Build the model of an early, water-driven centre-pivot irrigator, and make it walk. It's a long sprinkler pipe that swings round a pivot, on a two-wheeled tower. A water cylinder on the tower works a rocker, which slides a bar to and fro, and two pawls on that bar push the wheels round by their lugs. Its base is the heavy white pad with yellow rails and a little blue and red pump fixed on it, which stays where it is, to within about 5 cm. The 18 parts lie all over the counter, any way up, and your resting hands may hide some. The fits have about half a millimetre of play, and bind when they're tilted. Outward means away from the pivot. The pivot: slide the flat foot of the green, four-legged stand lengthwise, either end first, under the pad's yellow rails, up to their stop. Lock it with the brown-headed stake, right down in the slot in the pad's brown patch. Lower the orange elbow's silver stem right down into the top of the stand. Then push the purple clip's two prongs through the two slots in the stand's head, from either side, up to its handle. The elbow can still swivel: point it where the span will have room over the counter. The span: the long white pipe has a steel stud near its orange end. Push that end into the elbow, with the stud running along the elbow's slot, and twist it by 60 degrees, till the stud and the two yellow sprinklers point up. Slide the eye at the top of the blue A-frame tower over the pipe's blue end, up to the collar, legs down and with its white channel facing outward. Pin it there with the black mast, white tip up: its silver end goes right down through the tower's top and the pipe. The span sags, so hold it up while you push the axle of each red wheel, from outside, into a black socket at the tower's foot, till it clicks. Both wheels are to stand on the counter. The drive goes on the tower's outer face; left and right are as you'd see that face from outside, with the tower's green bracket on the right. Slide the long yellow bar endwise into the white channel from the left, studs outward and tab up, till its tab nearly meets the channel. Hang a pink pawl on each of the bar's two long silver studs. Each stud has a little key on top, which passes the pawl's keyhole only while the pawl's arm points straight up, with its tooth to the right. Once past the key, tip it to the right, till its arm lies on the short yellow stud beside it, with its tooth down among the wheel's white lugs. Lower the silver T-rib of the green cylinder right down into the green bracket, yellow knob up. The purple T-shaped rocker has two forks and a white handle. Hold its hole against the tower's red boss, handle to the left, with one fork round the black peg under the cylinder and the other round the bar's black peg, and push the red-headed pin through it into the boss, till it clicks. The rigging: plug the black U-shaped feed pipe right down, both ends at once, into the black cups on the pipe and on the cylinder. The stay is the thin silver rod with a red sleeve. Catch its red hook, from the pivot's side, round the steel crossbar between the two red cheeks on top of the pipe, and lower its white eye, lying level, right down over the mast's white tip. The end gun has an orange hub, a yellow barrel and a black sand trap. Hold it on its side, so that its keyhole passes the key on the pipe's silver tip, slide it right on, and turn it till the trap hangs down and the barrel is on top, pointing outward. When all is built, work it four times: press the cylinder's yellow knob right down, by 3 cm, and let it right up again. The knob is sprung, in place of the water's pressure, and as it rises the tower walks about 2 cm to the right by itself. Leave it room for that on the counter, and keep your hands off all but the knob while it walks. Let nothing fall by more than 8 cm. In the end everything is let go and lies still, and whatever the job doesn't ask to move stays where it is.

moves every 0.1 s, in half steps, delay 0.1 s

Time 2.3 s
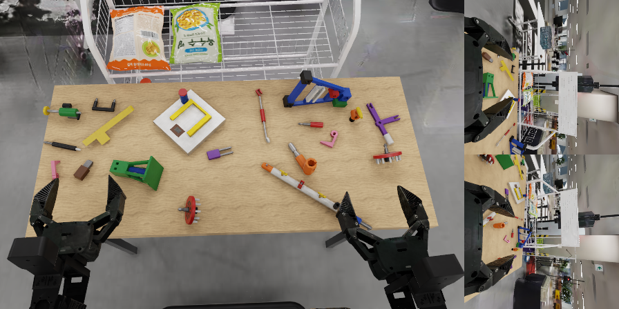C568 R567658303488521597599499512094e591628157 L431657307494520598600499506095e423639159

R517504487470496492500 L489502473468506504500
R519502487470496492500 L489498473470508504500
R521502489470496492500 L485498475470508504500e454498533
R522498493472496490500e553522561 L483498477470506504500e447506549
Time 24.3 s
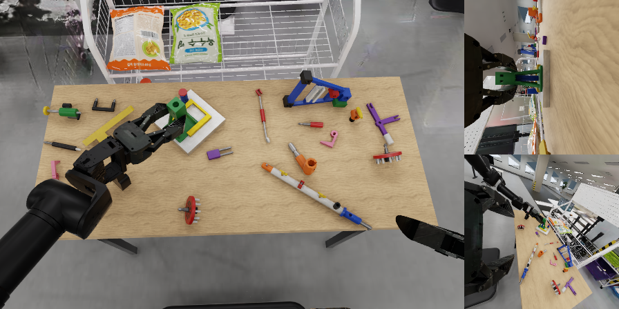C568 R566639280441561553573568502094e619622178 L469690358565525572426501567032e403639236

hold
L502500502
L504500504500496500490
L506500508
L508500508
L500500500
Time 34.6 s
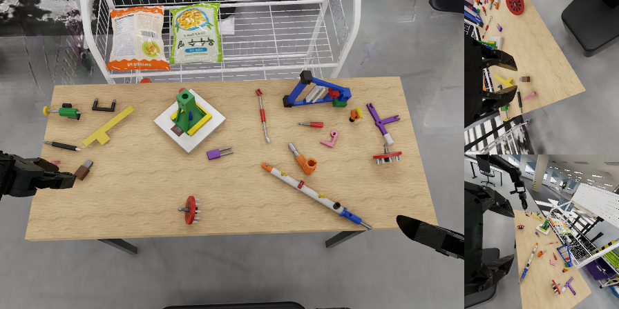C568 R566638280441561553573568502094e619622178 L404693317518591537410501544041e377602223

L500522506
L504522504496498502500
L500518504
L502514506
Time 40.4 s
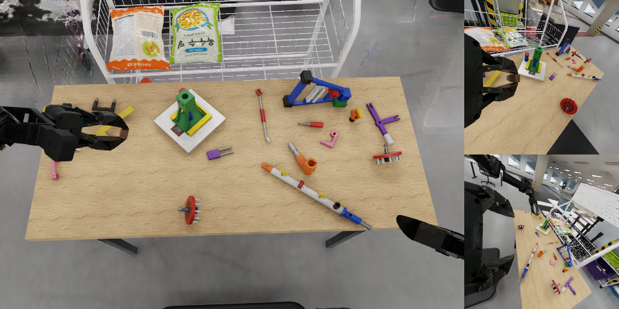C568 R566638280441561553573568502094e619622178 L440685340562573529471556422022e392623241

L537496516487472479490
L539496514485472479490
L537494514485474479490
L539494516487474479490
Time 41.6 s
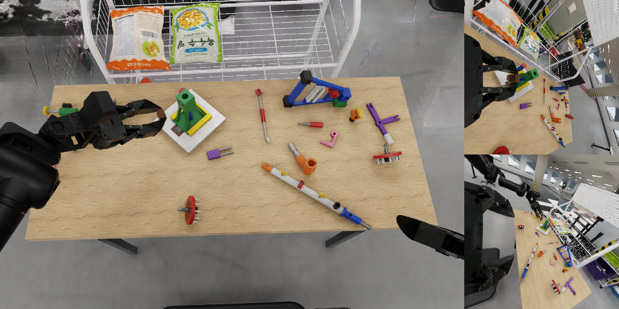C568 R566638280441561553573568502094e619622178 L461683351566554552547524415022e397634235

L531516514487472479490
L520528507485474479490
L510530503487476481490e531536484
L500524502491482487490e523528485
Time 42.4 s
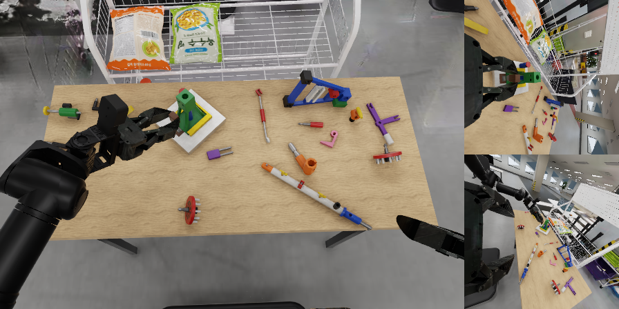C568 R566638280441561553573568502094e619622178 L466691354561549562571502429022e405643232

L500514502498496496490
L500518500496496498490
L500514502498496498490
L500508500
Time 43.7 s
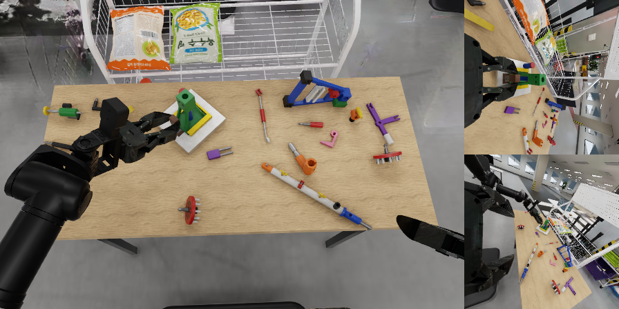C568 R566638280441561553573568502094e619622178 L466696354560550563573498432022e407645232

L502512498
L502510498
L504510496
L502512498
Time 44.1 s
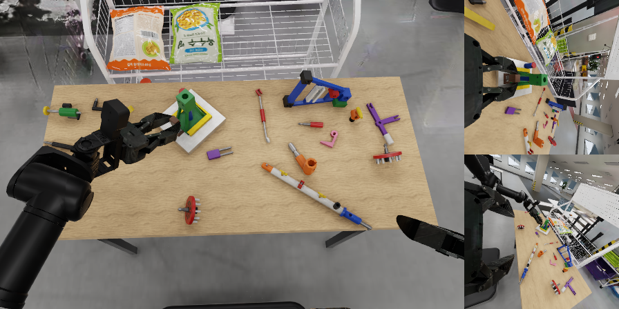C568 R566638280441561553573568502094e619622178 L466697354560550563573498432022e408645232

L502514498
L500516498
L500512498
L500512498
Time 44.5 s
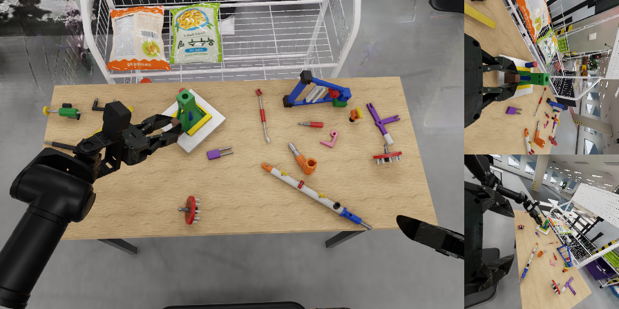C568 R566638280441561553573568502094e619622178 L466699354560549563573497432022e409646233

L498510500
L498510500
L498508498
L498506498
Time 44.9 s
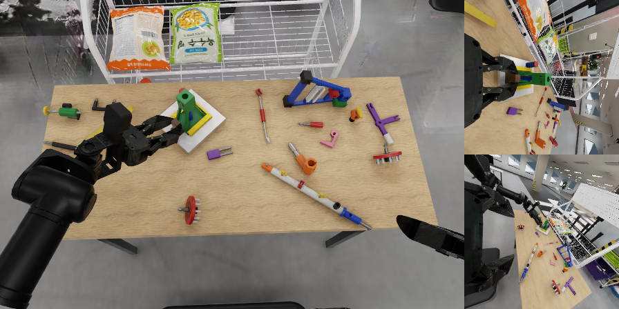C568 R566638280441561553573568502094e619622178 L466700354560549563573497432022e409646233

L500504500
L500504500
L498504498
L498504498
L500504500
L500504500
L498504498
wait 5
L500502500500500502524
L500502500500500502524
L500500500500500500520
L502498500500500500508
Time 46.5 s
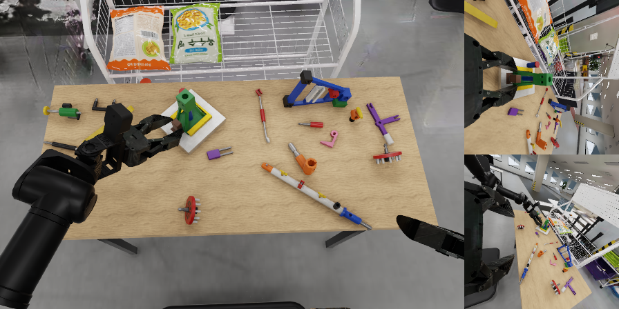C568 R566638280441561553573568502094e619622178 L466701354560550563573498432039e409646233

hold
hold
hold
hold
R492528496500486494460 L494492492
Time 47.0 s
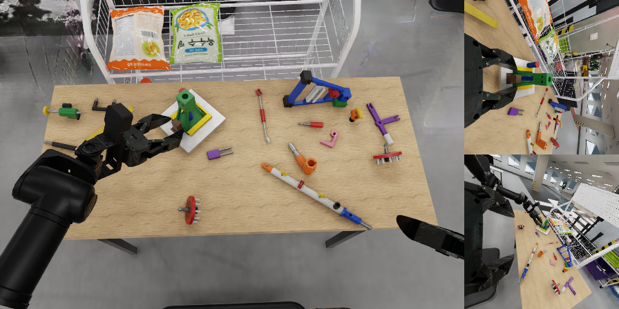C568 R566638280441561553573568502094e619622179 L466701354560550563573498432044e409646232

R486558491503472484460 L485486483
R486566495505468482460 L471478474502500498500
R484564497505470482474 L466470468504500498500
R486554505503474486488e516502543 L460464464510502497500
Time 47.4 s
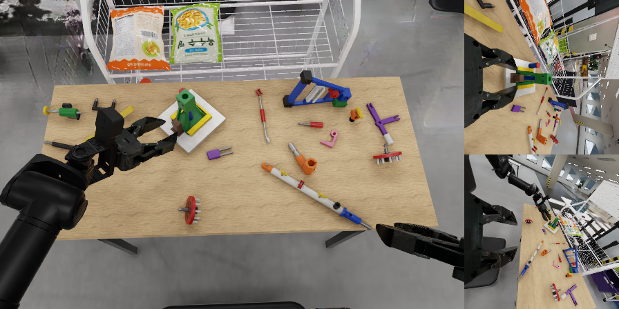C568 R564650279440567543579559518053e621625186 L462698350560550563573498432044e405644228

R485544511503476488495e522492541 L456458465516504495500
R489540511503480488500 L456466467516504495500
R487536515503480490500 L453462473516504499500
R487534521503480488500e522484545 L447460477514506501500
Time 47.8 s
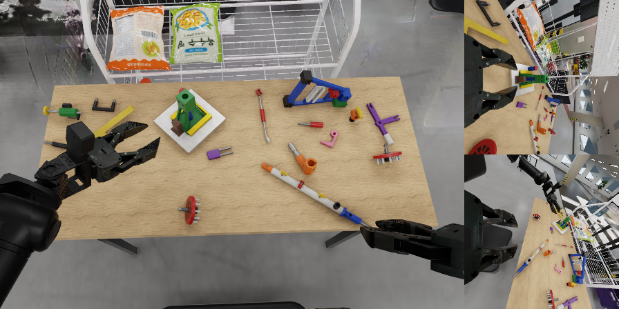C568 R562660281440572534580551532045e623626194 L453690343563541566571503430044e398641218

R489534523503480488500e526470541 L443456481516506503500
R489522509502486492500 L461474488510502503500
R489520513502486494500 L463476488508504504500
R491528524503482490500e528456542 L453464485512508507500
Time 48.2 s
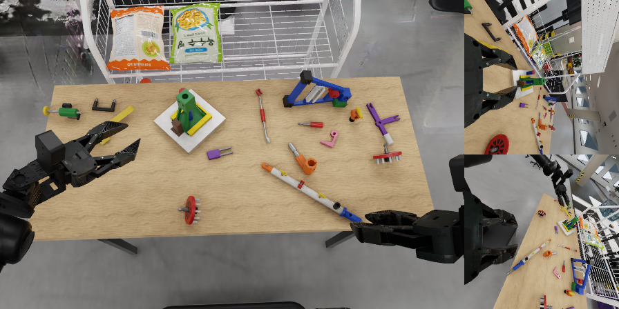C568 R560667284442576528579544543045e627622202 L444683339565536567568511428044e393636213

R490530528503480488500e535432550 L439456487516508507500
R491522514500486492500 L461476490510504505500
R491520516500488492500 L459476490508504506500
R494524532503484490500 L451464485510508509500
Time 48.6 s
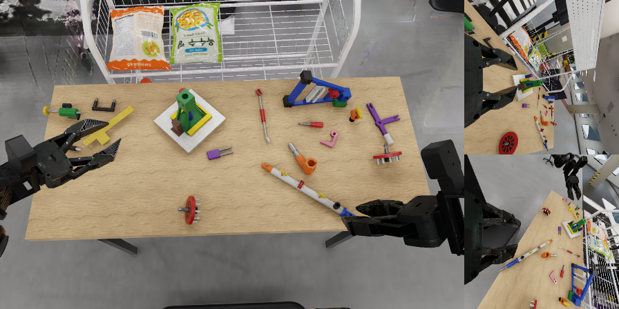C568 R559672289444580523576538553045e632612211 L435676336567533566564520425044e389631210

R492526536503480488500e522402573 L437456486511508511500
R497518522502488492500e513420551 L460474492508506506500
R501514516500492494500 L458476492506504506500
R497512514498492494500 L472482492504504504500
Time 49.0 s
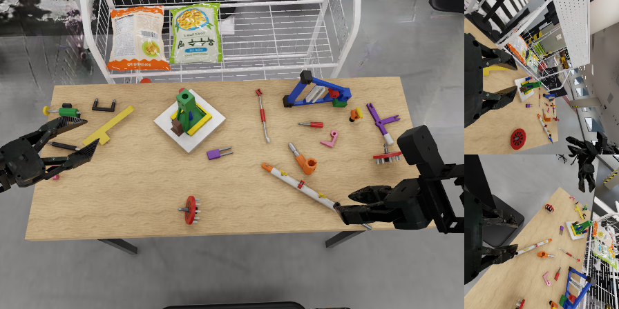C568 R557675295447583519572532561045e635599222 L427670334569533565559528424044e386627209

R509516527501488488500e474622529 L460472494506504508500
R496524530501482488500e469726520 L453466485507508510500
R502520530501486490500e474732503 L458470494508506508500e494490498
R503514546503482488500e463732520 L458474492506506506500e496494500
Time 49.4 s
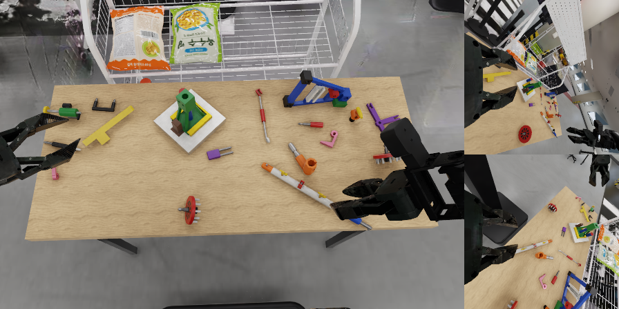C568 R556678298450585515568528568045e633583234 L418663331570535562552535422044e383622209

R503516556503478486500e452726535 L451464487508508508500
R498516564505476484500e445714547 L439456489509508513500
R494514580505470482500e434696566 L441460487509508513500
R493512592505466480500e427670580 L441460487509508513500
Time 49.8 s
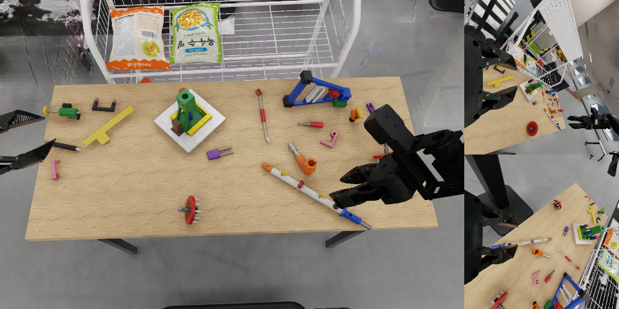C568 R556679305456589510560521577045e630591242 L409657328572537559544542421044e381619209

R490512602505466478500e421636586 L462474494506504506500
R490516604503472480500e423590584 L484490503
R492510572501484488500e447546557 L498500500
R490524541501484488500e462516542
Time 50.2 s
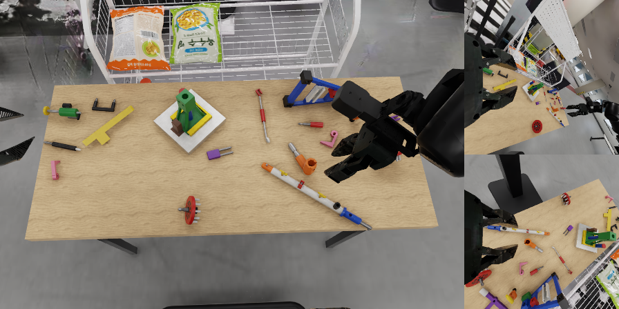C568 R555682320466594505543511590045e620606256 L403652327572538559540547421044e381617210

R497536526501482486500
R493534518501482488500
R499518512502490494500
R500516504502494496500
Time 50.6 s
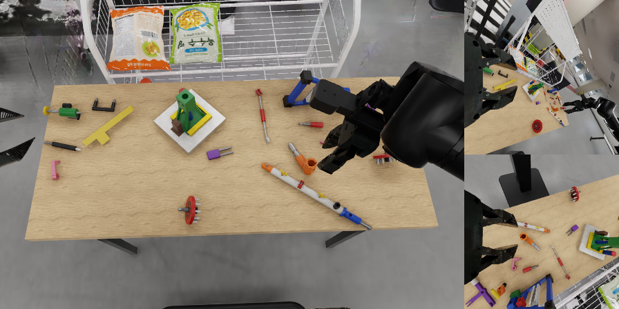C568 R553688325474596502532507594045e614608262 L403653326572538558540546421044e381617210

R500518504
R496518502500496498500
R498518502500496496500
R500516500
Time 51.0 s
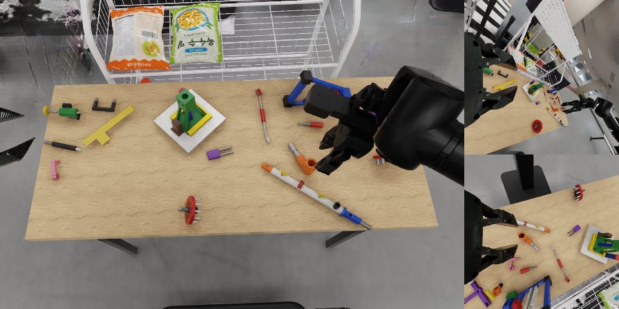C568 R552691326475597502530505595045e613609263 L403653326572538558540547421044e381617210

R498514500500496498500
R500516502
R498514500500496498500
R502508500
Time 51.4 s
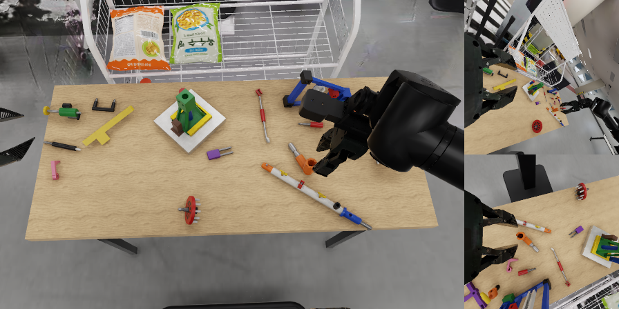C568 R552694326477597502527505596045e612610264 L403652326572538559540547421044e381617210

hold
hold
hold
R496518502
R490538501
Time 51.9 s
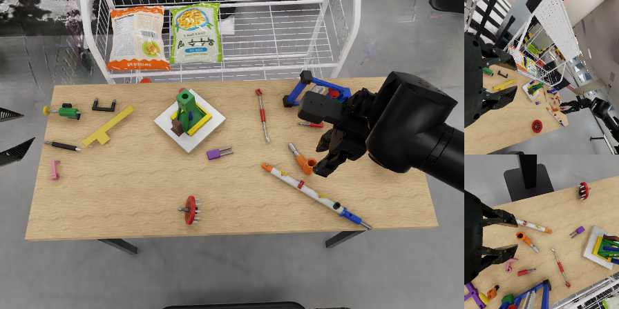C568 R552695326477597502526504596045e611610264 L403652326572538559540547421044e381617210

R490544497
R494536498
R496528502
R496524500
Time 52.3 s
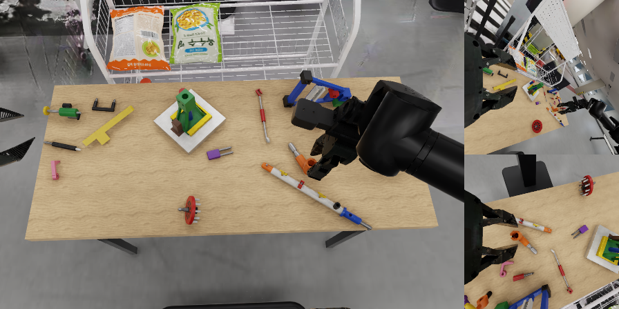C568 R550702326477597502526504596045e609614265 L403652326572538559540547421044e381617210

R498514500500502500460
R500506500500502500460
R500500500500502500465
R500500500500500500474
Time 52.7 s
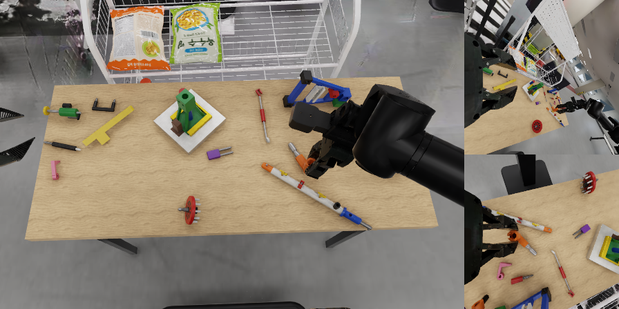C568 R549705326477597502527504596026e608615265 L403652326572538559540547421044e381617210

R500500500500500500474
R500500500500500500474
R500490500
R500482500
R500468502
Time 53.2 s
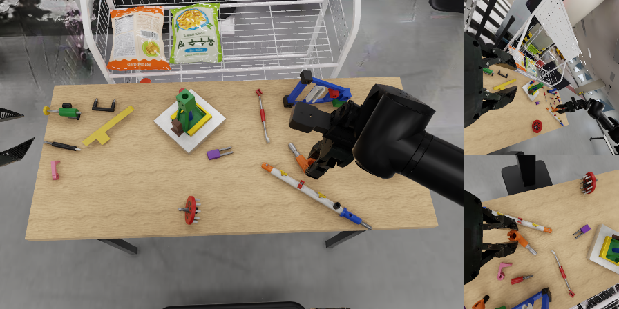C568 R549705326478597502527504596026e608615265 L403652326572538559540547421044e381617210

R500458502
R500470504
R500488504
hold
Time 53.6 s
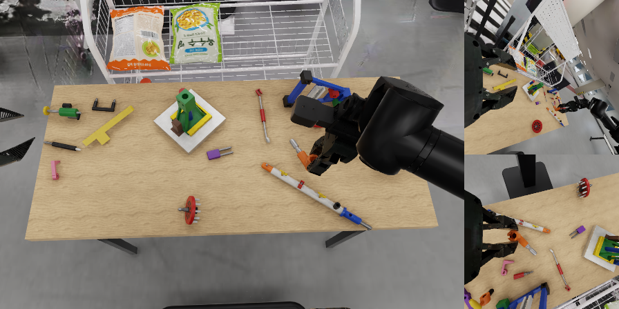C568 R549699326478597502527504596026e610612265 L403652326572538559540547421044e381617210

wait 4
R500474502494510504490
R500450500488518507490
R492442506485526509490
R486450501481530511490
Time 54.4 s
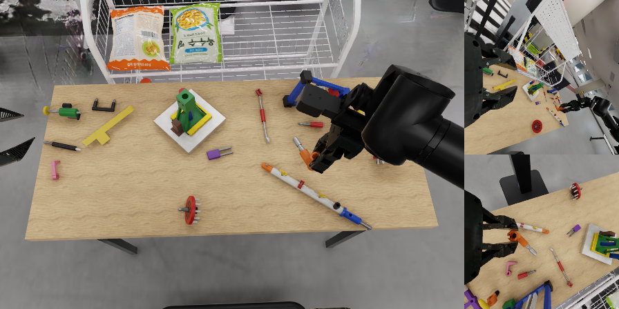C568 R549694325475597498533510594026e610611266 L403652326572538559540547421044e381617210

R472462494479530511490
R464470492479530511490
R455482485479530511490e469510520
R457488484479530511490e475494521
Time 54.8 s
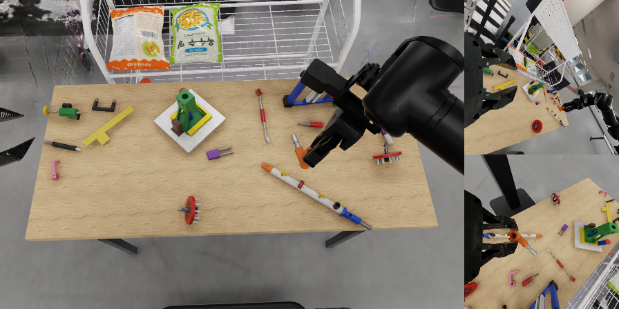C568 R542684323465593490553529580026e604611270 L403652326572538559540547421044e381617210

R459486488479530511490
R460486494479532509490
R458492496479532509490
R458496498479532509490
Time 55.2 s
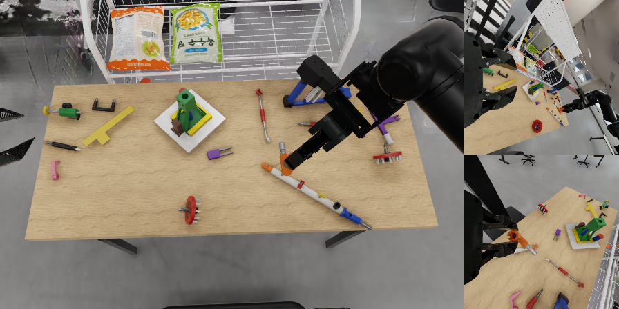C568 R532681319454588484565545561026e599610274 L403652326572538559540547421044e381617210

R458498508477532511490
R457504516477532511490
R464506530477532511490e477484519
R476512539477532509490e473474523
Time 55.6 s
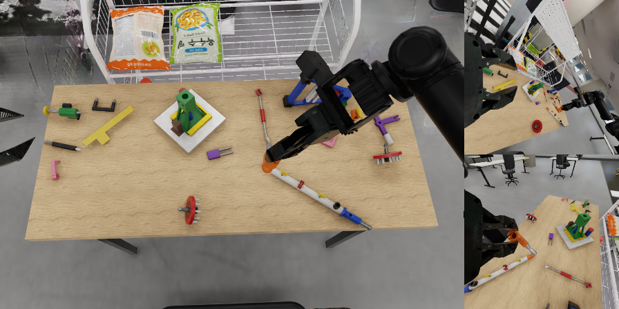C568 R521679320443580482571559537026e594611277 L403652326572538559540547421044e381617210

R493512554480532505490
R495514554479530509490
R497510554481532511490
R497508554485534511490
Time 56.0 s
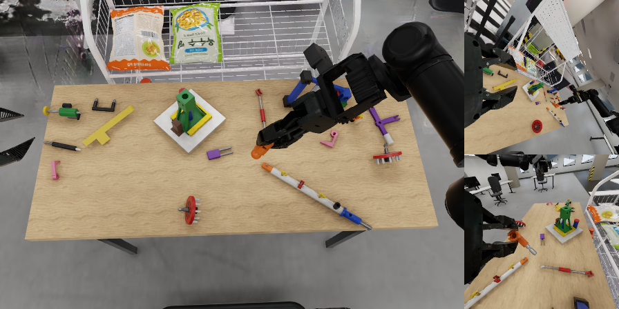C568 R517680330433572484572569511026e586608281 L403652326572538559540547421044e381617210

R491502550489534515490e490504501
R483496547493534518490e515516491
R488496539493532514490
R476490531493532516490
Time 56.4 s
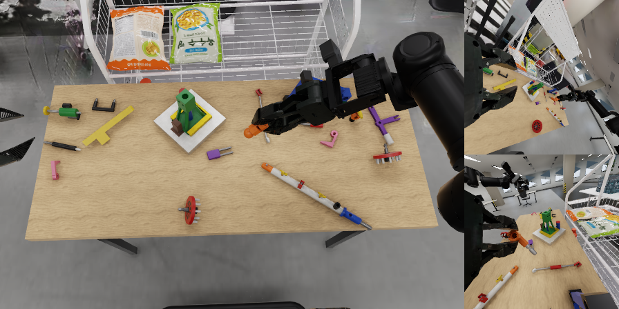C568 R514678341422562497562577489026e585610281 L403652326572538559540547421044e381617210

R467482524493532518490
R463476518493530520490
R459474512493530520490
R459472510493530518490
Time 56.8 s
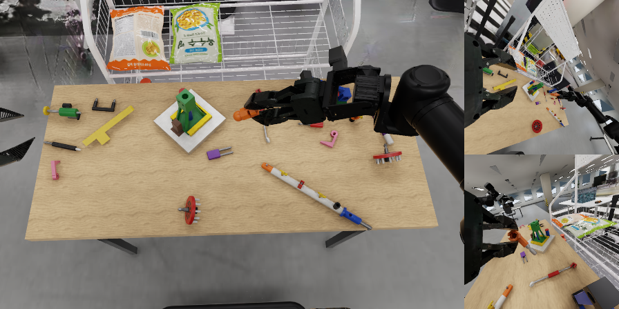C568 R508673348416552515546584471026e596618272 L403652326572538559540547421044e381617210

R458472504495530518490
R456468504495530520490
R456468500493530520490
R458466500493530520490
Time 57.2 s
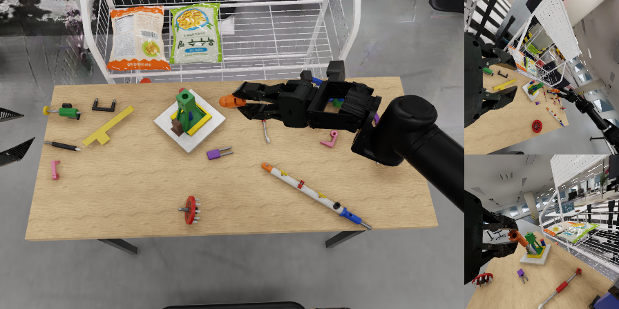C568 R501666352416541534526587459026e603624263 L403652326572538559540547421044e381617210

R458466498495530520490
R458466500495530518490
R458466498493530520490
R456464498493530520490e465556474
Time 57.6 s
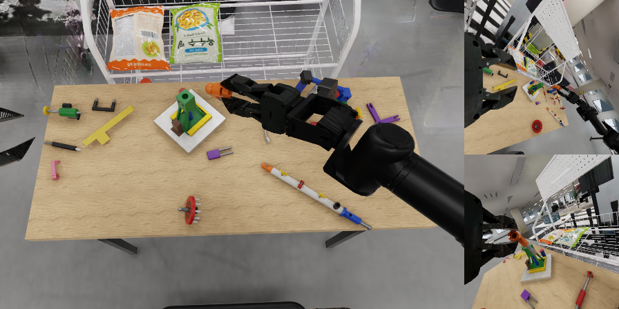C568 R493658354421532553503588452026e604630258 L403652326572538559540547421044e381617210

R456468498493530520490e451564475
R458466500493532522490
R462468504495532520490
R458466502495530520490
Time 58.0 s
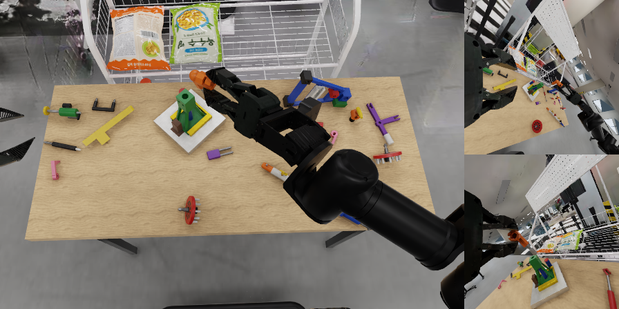C568 R485651356432524570479584450026e594641255 L403652326572538559540547421044e381617210

R456474504493532520490e406548491
R454476503493532520490e396542492
R472492498495518512490
R484516499495516510490
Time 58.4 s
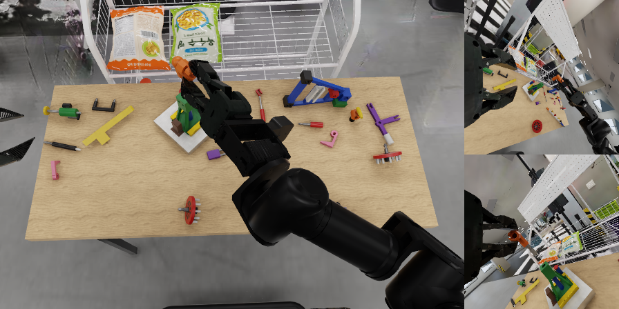C568 R477645357446518582457578454026e576649254 L403652326572538559540547421044e381617210

R492534504493524512490
R484534497493518510490
R496530500498512504490
R500528498498508502490e494502498
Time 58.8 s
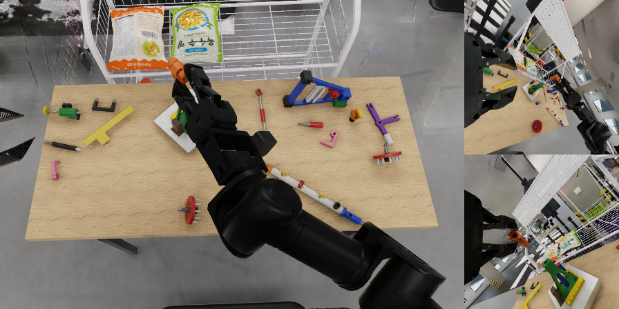C568 R475648358456516588446573459026e567652251 L403652326572538559540547421044e381617210

R500528496e502500500
R500520500498502500490
R500518500500504502490
R498520498498504504490
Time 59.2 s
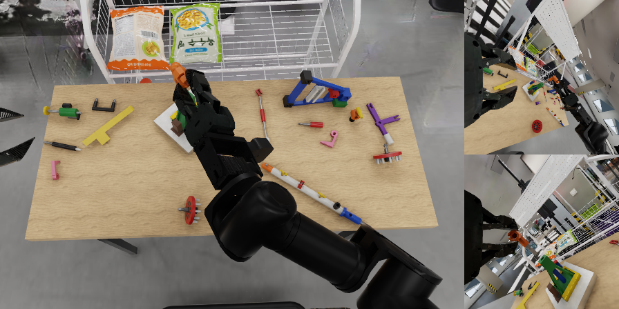C568 R475652358459517590443572461026e566653250 L403652326572538559540547421044e381617210

R498522498498504502490
R500514500
R498508498
R500504498
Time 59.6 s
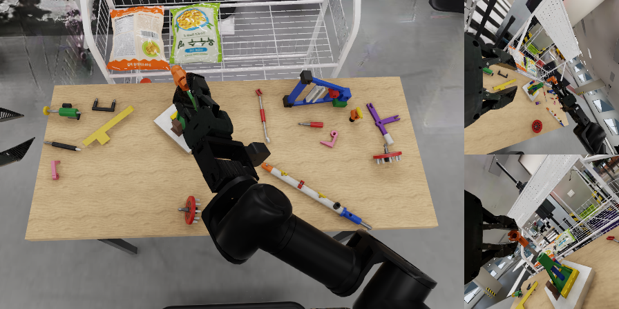C568 R475654358461517590441571461026e565654248 L403652326572538559540547421044e381617210

R500504498
R498504498
R498504498
R498504498
R498504498
R498504498
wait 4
R500502498
R502504496500500498490
R502506498
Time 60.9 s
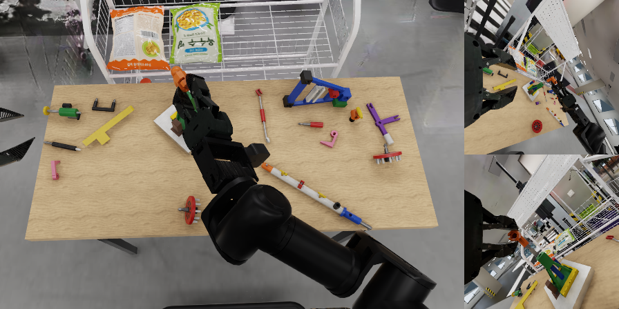C568 R475655358461517590442571461026e565654248 L403652326572538559540547421044e381617210

R504508500
R504510500
R502510500
R502510500e508496506
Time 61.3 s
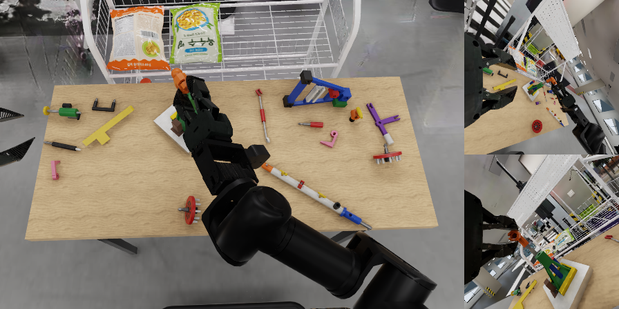C568 R475656357461517590442572462026e565654248 L403652326572538559540547421044e381617210

R502510500e508496506
R502506502
R502506502
R502510502
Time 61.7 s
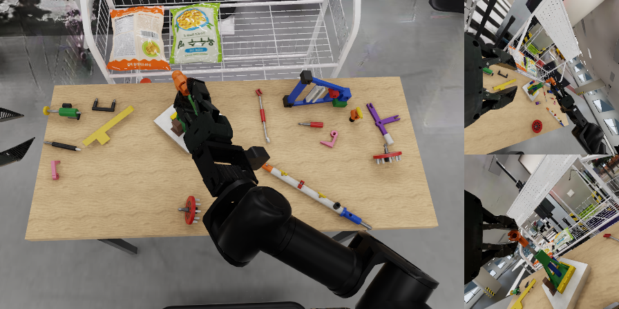C568 R475658357461517591442572462026e566654248 L403652326572538559540547421044e381617210

R502514500
R502518500
R504522500
R504528498
